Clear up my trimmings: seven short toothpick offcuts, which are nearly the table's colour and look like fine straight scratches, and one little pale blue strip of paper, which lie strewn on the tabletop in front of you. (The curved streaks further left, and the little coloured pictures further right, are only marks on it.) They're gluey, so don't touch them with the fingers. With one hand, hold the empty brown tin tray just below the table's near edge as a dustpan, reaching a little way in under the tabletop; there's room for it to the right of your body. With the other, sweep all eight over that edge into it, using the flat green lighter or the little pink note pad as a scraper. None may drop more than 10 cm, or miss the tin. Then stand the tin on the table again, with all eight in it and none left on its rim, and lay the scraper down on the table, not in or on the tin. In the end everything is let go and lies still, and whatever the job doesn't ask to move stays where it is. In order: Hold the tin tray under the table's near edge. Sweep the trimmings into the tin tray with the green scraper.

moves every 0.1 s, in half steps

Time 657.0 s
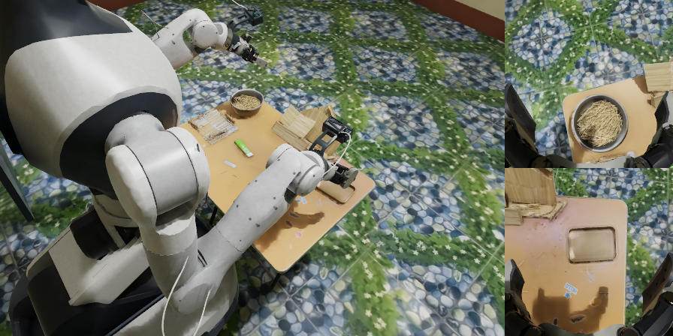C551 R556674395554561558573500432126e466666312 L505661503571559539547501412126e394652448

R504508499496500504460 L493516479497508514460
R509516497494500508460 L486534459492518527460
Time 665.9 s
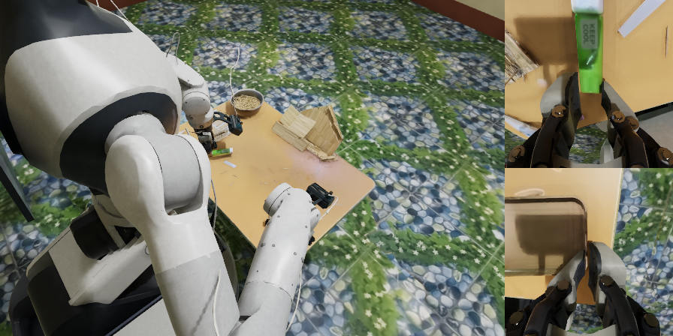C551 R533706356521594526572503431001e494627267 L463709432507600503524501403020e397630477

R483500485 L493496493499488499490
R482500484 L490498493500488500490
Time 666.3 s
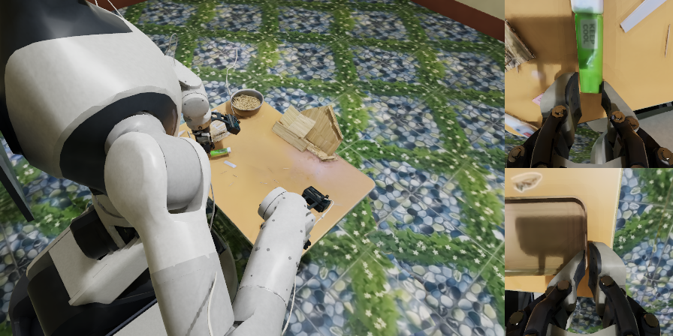C551 R530706353521594526572503431001e492625265 L462709431507600504531501405020e396631476

R486498491 L496498496500492500490
R486498491 L496498493499492499490
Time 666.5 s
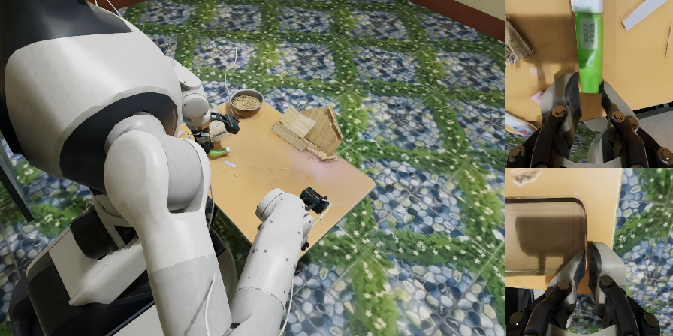C551 R529706352521594526572503431001e491624264 L461709430507600504534501406020e396632476

R489500491 L496498493499492499490
R492500494 L497498497
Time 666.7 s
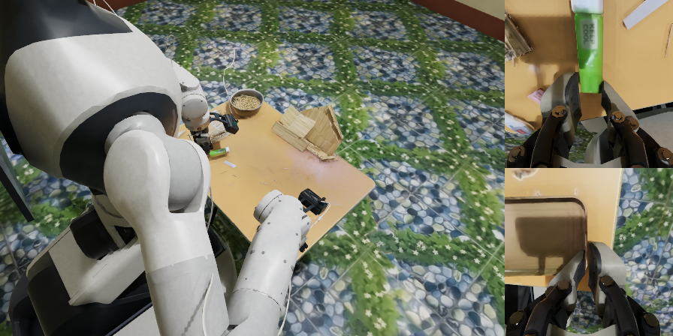C551 R528706352521594526572503431001e490624263 L461709430507600504536501407020e395633475

R496500498 L499498496
L501496499
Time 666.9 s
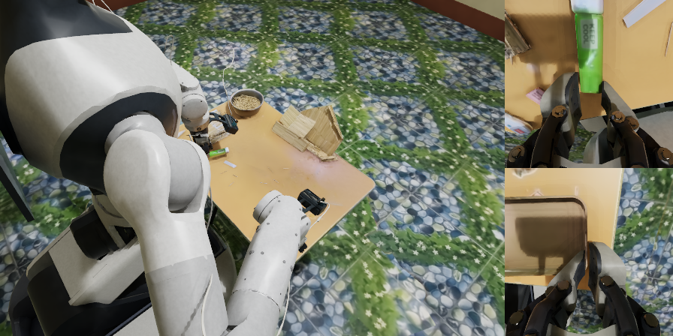C551 R528706351521594526572503431001e490624263 L461709430507600504537501407020e394633475

L501496499
hold
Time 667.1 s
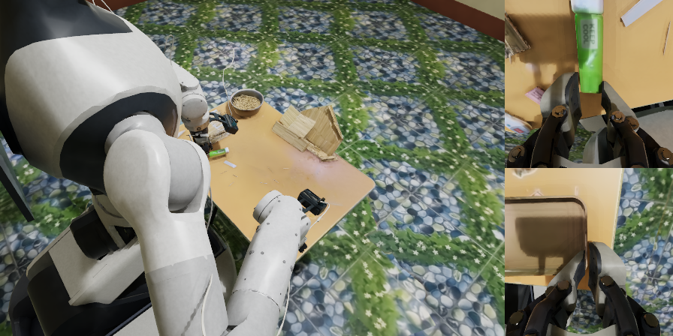C551 R528706351521594526572503431001e489624263 L461708430507600504537501407020e394633475

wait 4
R476502481 L501510501
R453504462503500500499 L504518502
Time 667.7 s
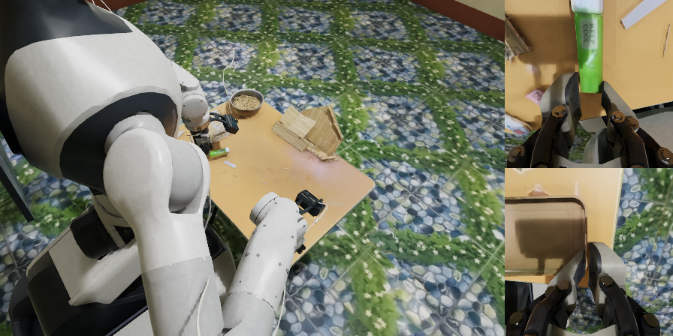C551 R525706350522594527572503431001e486623261 L461709430507600504537501407020e394634474

R438508452 L504522502
R460506466 L501514501
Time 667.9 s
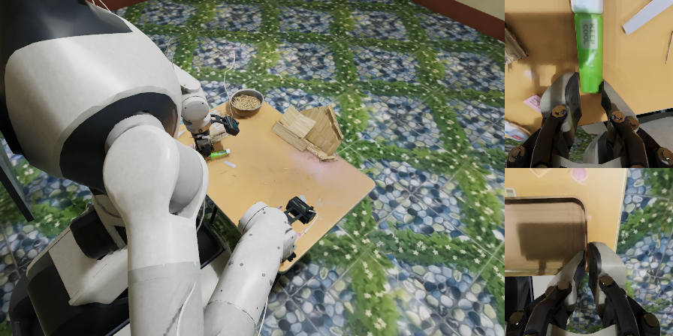C551 R520706345521594527572504431001e479620258 L462711430507600504537501407020e394634474

R461506468500500503499 L500510500
R454504461503498500499 L500508500
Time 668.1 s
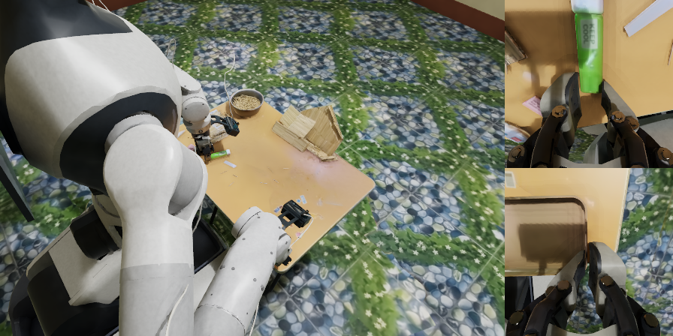C551 R516707343522593529573504432001e473619257 L462712430507600504537501407020e394635473

R438508449e387476486 L500508500
R460504466e410494498 L500506500
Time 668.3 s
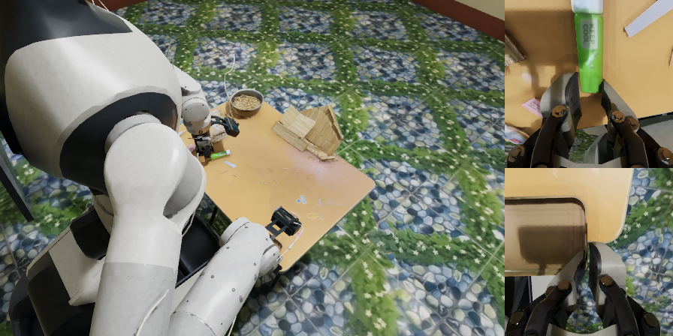C551 R511707338521593529573504432001e463616256 L462712430507600504537501407020e394635473

R463504469503502503499 L506504483
R456504462 L512504466
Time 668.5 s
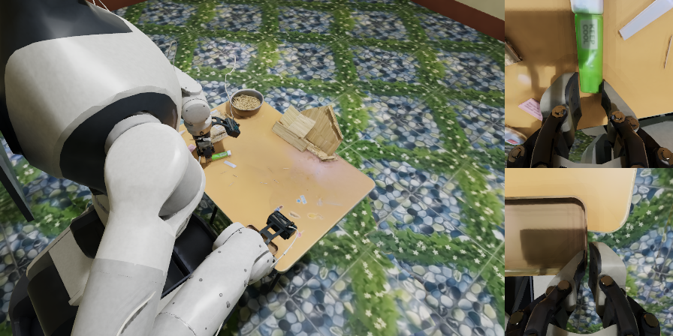C551 R507707336521593531573506432001e456614256 L463712428508600504537501407020e395636472

R438508446500500503499e395458511 L514504457
R460504466e408486519 L508504473
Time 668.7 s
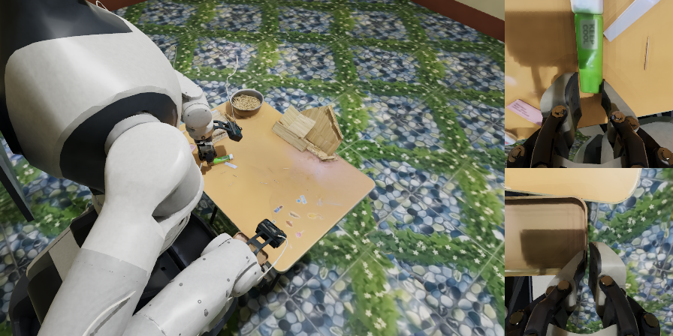C551 R501708331520593531574506433001e447611257 L464712425508600504537501407020e397638469

R468524486501508501499 L508504468497500503490
R463544502501506501499 L514502459
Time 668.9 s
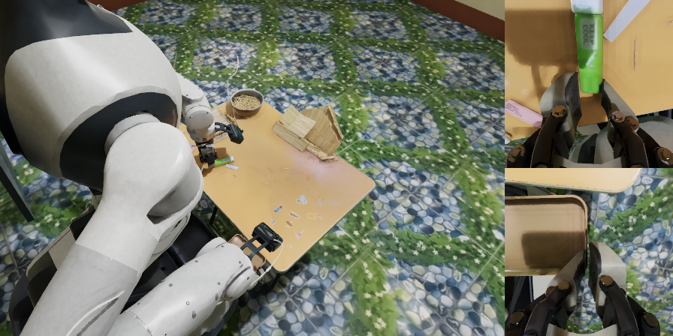C551 R499711330521593531573506432001e441611259 L466712422507600504537501407020e399641467

R456546500500506506499e454526524 L514502457
R469548513500506503499e454544533 L514504457499504501490
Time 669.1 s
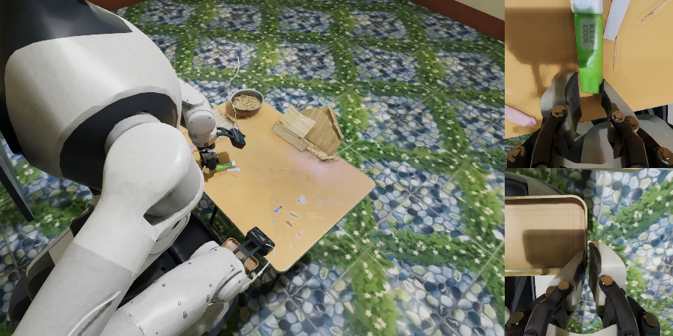C551 R495714330520593530572507431001e439613260 L467712418507600503536501407020e400643464

R475556526500508503499 L517504457499508501490
R478552526501506504499 L512502458499508501490
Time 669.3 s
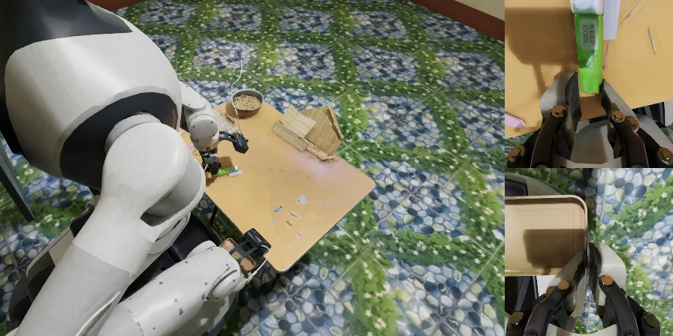C551 R492721333520593529570507429001e436619263 L469712413507600503534500406020e403645461

R477552528501508504499 L512502461501512501490
R475558532500510503499e479552536 L515504455501516501490
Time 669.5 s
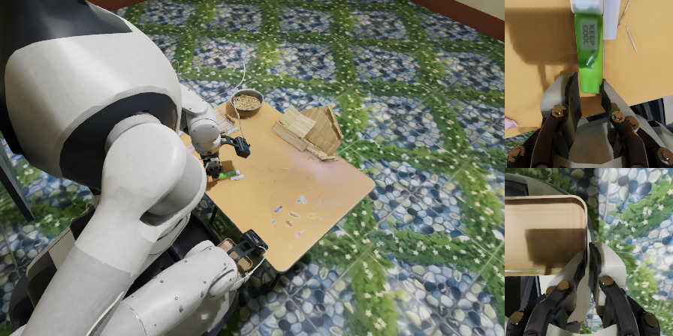C551 R490726335520594528568508427001e435623266 L470712408507600503529501404020e407645459

R477548531500508503499e478544535 L514504459501516501490
R481530541500514500499 L512502455501514501490
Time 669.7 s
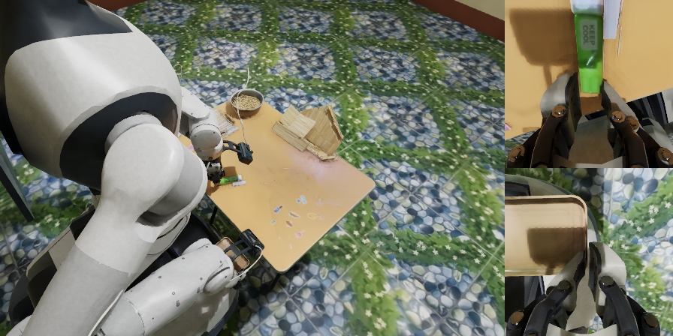C551 R488731338521594527565507424001e432628270 L472713404506600502525501403020e410646456

R483520552499518499499 L513502444501516501490
R480510563499520499499 L513502435499518501490
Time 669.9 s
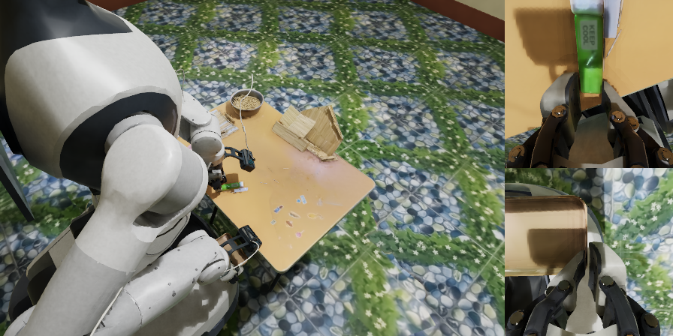C551 R486732343524594524560506420001e430632274 L473712398506600502519501402020e415646453

R484502562499520499499 L513502435499518501490
R483498563499520499499 L510504444501522501490e545494474
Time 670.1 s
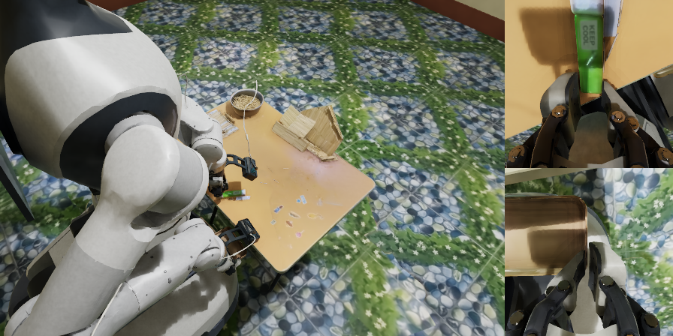C551 R485732348527594521553504416001e427635279 L475713391506600501512500401020e418646450

R484498562497520500499 L507502452501526501490
R489500541500512500499 L508502473503532500490
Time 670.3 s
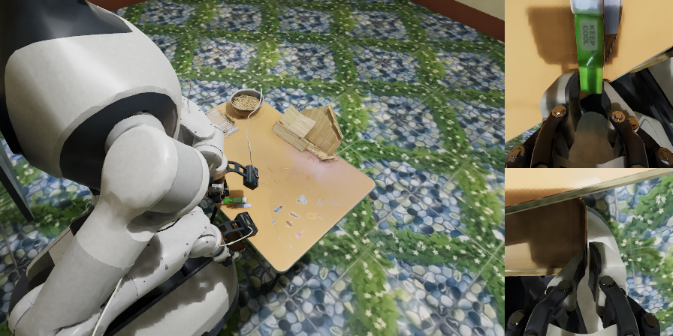C551 R484732354528594519548503412001e425638283 L475713387506600500502500400020e422645448

R497500517 L505502485500538500490
L503504492500538500490
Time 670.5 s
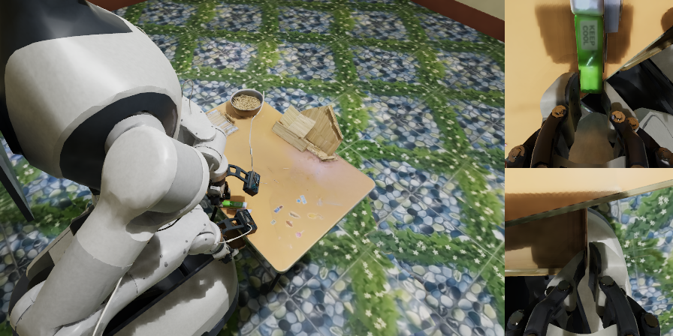C551 R484732355529594519547503412001e425638284 L476713385506600499488500401020e424644448

L502502493501538499490e535474514
L500502492501538499490e542466515
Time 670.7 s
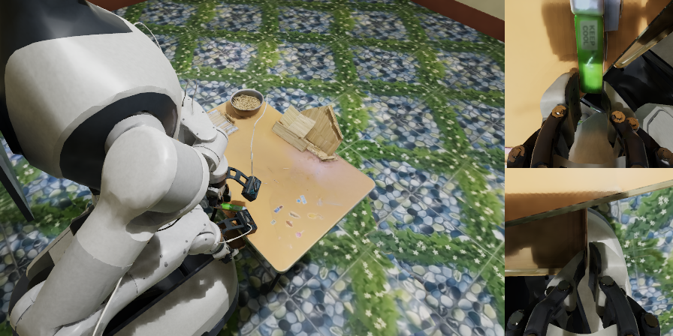C551 R484732355529594519547503412001e425638284 L476713384505600498478499402020e426643449

L503502497504540499490
L503502494503540500490
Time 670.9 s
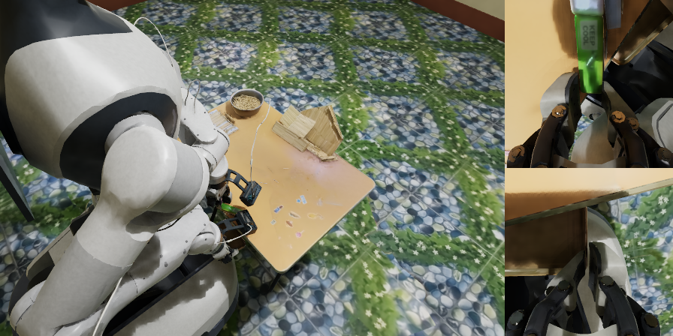C551 R484732355529594519547503412001e425638284 L476713383505600498461500408020e430640450

L502502493501540501490
L503502497500538500490e538462511
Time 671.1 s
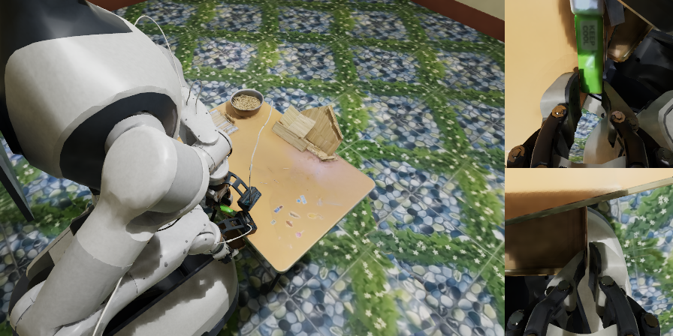C551 R484732355529594519547503412001e425638284 L476713382505600497451500413020e431639450

L504504502501538499490e543456514
L508504512506540497490
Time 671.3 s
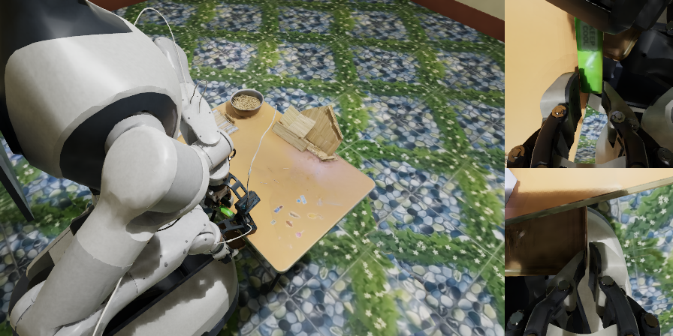C551 R483732355529594519547503412001e425638284 L476713381505600496436500423020e436634451

L507504507503540500490
L500502500500526500490
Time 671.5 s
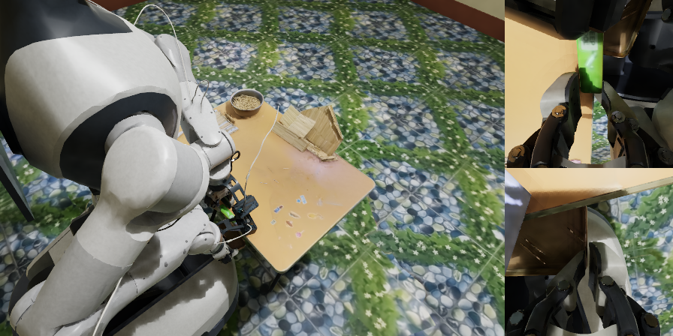C551 R483732355529594519547503412001e425638284 L477713381504600496427500432020e438632452

L493502496501512499490e523476501
L490494496e527470502
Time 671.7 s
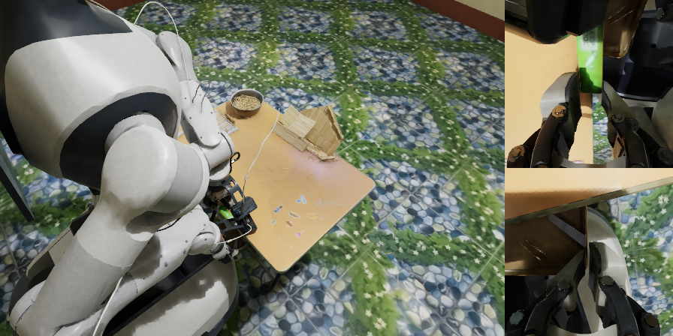C551 R483732355529594519547503412001e425638284 L476712380504600495425500434020e440629452

L496484501
L516484529503496500490
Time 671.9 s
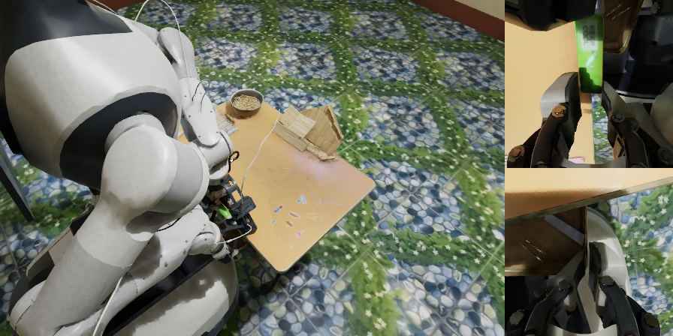C551 R483732355529594519547503412001e425638284 L476711381504600496425500434020e441627453

L528486553500490500490
L532490560500488500490e502466534
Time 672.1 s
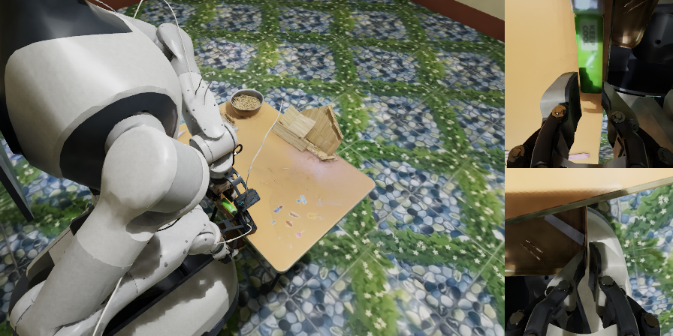C551 R483732355529594519547503412001e425638284 L478709386504600496427500431020e441625456

L532490557500488500490e505464531
L538492566504490499490
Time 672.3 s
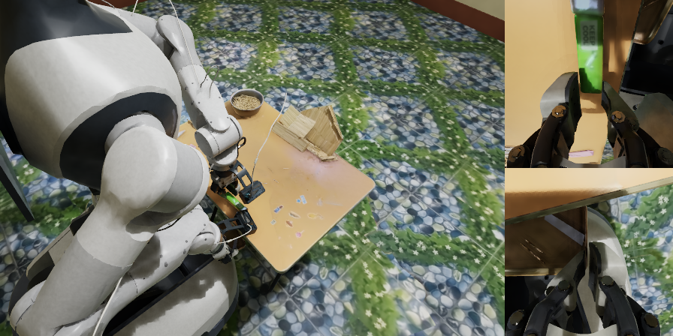C551 R483732355529594519547503412001e425638284 L480709390504600496429500429020e442622458

L534494565503488500490
L535496560500488500490
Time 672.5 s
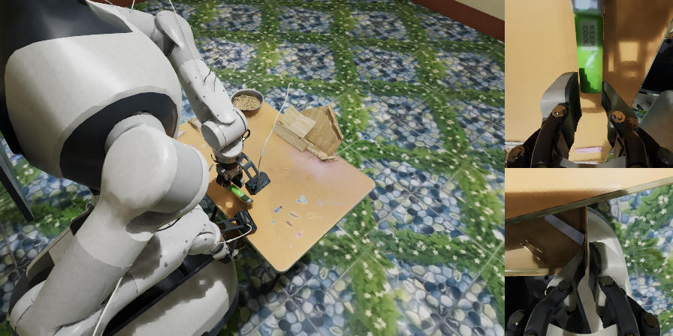C551 R483732355529594519547503412001e425638284 L484708398504600497433500426020e440620461

L537498565500488500490
L539498570501486499490
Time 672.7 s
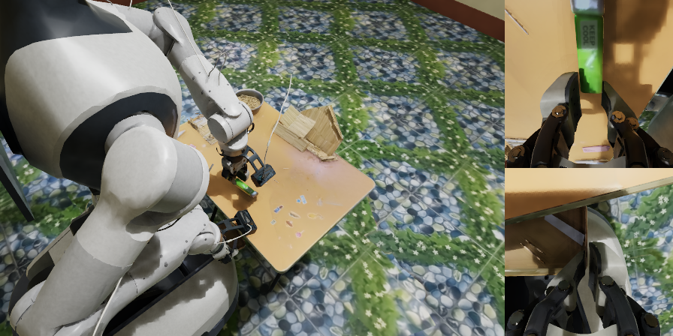C551 R483732355529594519547503412001e425638284 L488708404504600497436500423020e439619464

L539500568501486499490
L538500569500486500490e497480517
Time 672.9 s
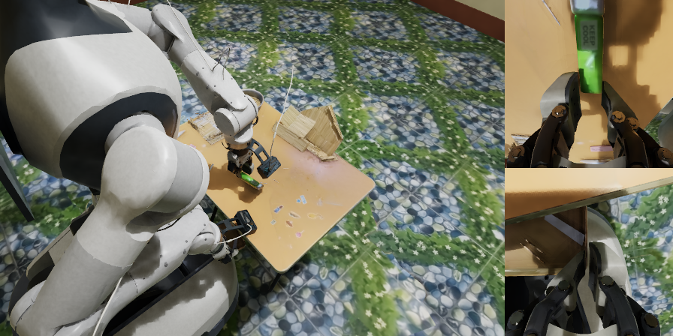C551 R483732355529594519547503412001e425638284 L492708410504600497440500420020e438618466

L538502569500486500490e498480516
L526502550503492500490
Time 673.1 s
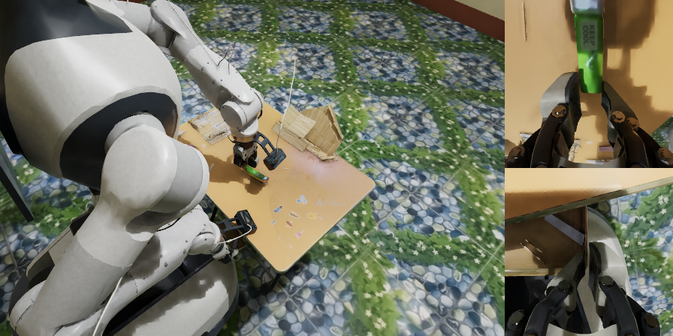C551 R483732355529594519547503412001e425638284 L495708417504600497443500418020e438616467

L523502547503490500490
L531500556500488500490
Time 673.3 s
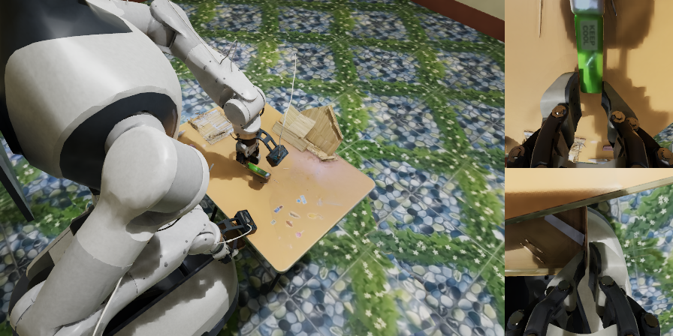C551 R483732355529594519547503412001e425638284 L497708421504600498445500416020e438616467

L536500567501486499490
L527500549501490499490
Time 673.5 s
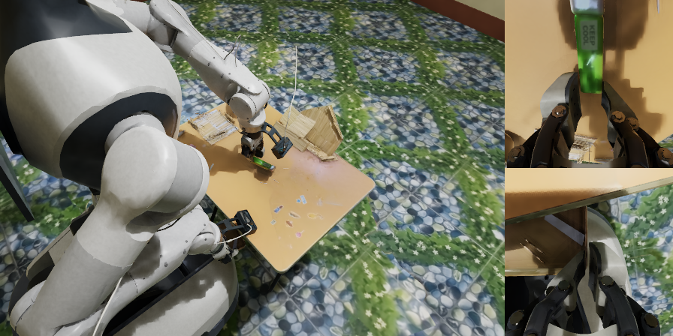C551 R483732355529594519547503412001e425638284 L500708427504600498449501414020e437615468

L520500536500494500490
L519500534500494500490
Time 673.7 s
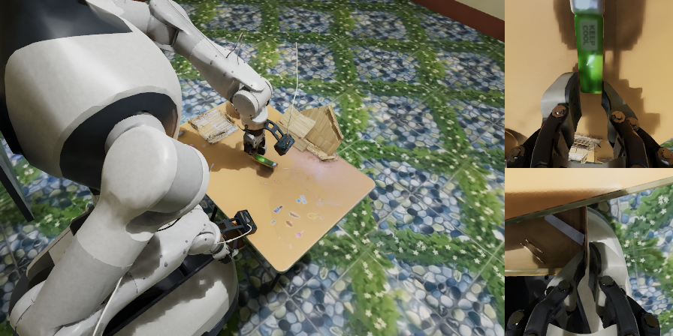C551 R483732355529594519547503412001e425638284 L502708430504600498451500413020e438615468

L520500536500492500490
L516500529500494500490
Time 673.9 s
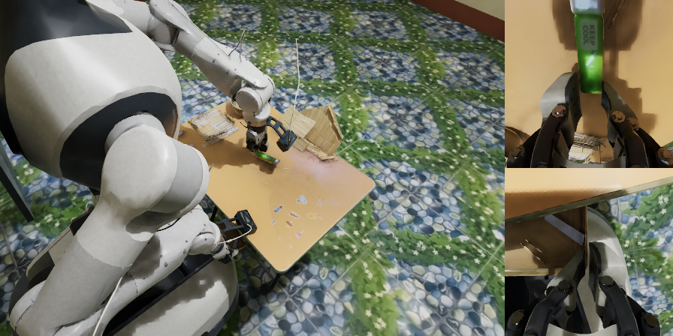C551 R483732355529594519547503412001e425638284 L503709432504600498452500412020e438615468

L514500523
L512498516499496499490
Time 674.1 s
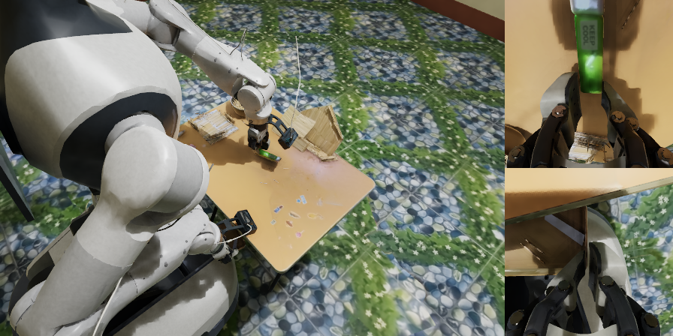C551 R483732355529594519547503412001e425638284 L504709435504600499453501412020e438615468

L511498514
L509500516
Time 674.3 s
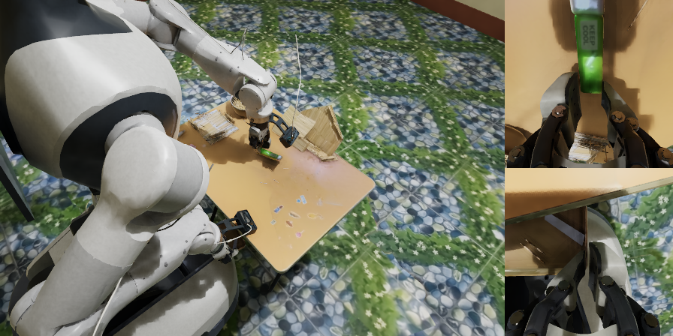C551 R483732355529594519547503412001e425638284 L505709436504600498454500411020e438615468

L509500516500496500490
L508500514
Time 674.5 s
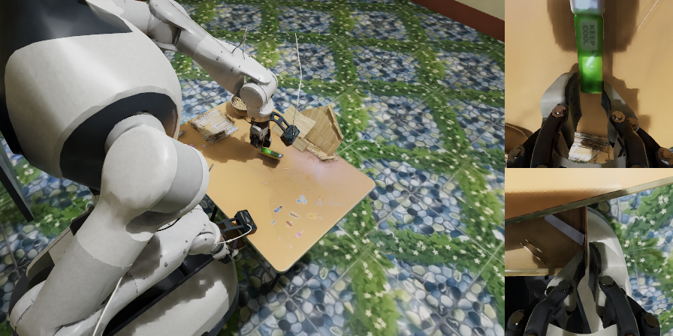C551 R483732355529594519547503412001e425638284 L506709438504600498456500410020e438615468

L507498510
L504498504
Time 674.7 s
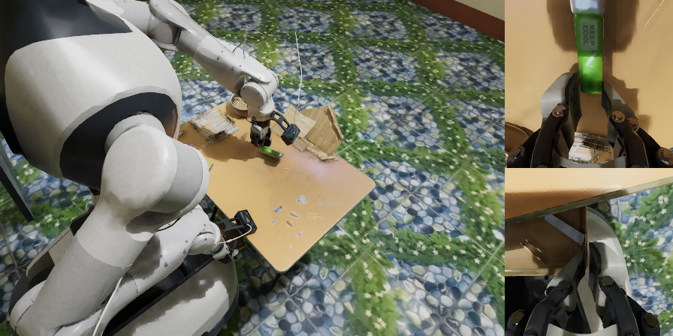C551 R483732355529594519547503412001e425638284 L506709438504600498456500410020e438615468

L504498502
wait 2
L503512503
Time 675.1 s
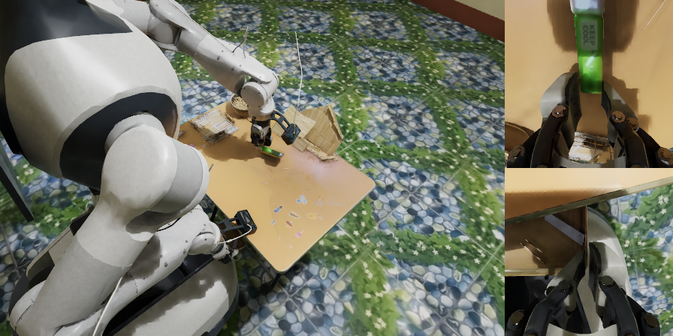C551 R483732355529594519547503412001e425638284 L507709439505600498456500410020e438615468

L501526504
L496526504
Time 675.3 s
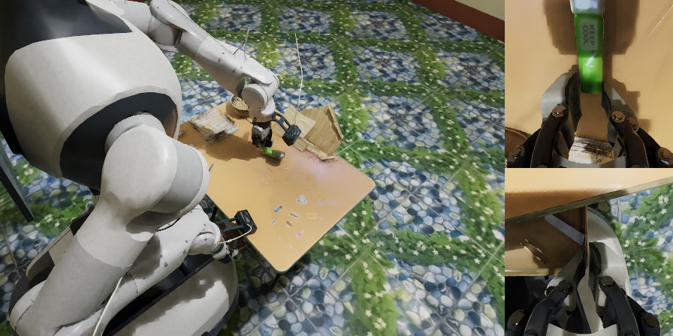C551 R483732355529594519547503412001e425638284 L507711439505600498456500410020e438615467

L493520501
L486510477
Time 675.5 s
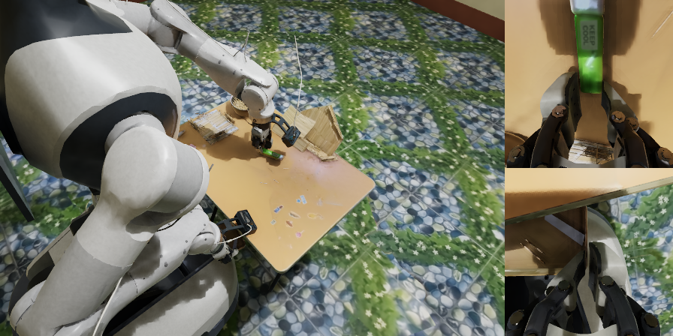C551 R483732355529594519547503412001e425638284 L507712439505600498456500410020e438616467

L474506453
L466504438
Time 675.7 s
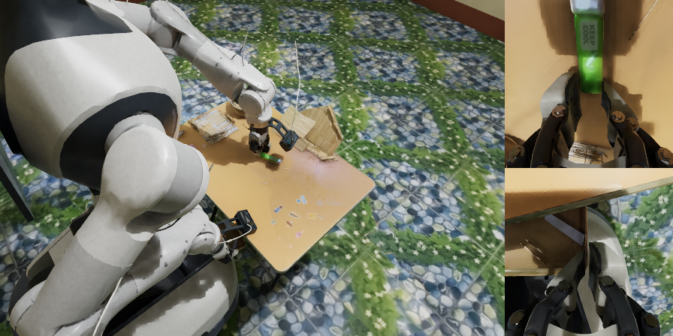C551 R483732355529594519547503412001e425638284 L505713433505600498457501410020e438617467

L466504438
L466504441501502501490
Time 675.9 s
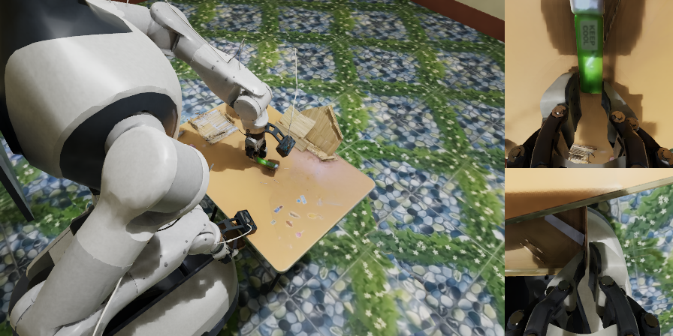C551 R483732355529594519547503412001e425638284 L502713429505600498457501410020e438618466

L468504440
L466504435
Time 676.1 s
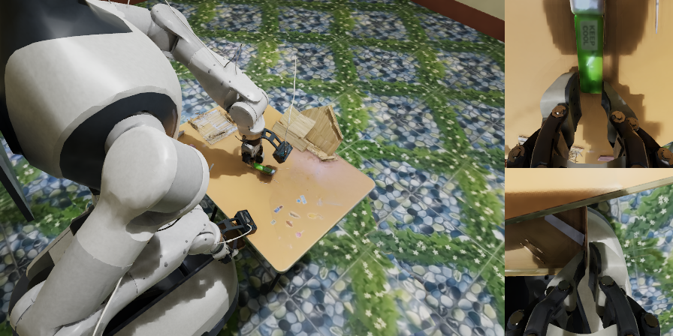C551 R483732355529594519547503412001e425638284 L499713422505600499457501410020e438619465

L466504438
L466504438
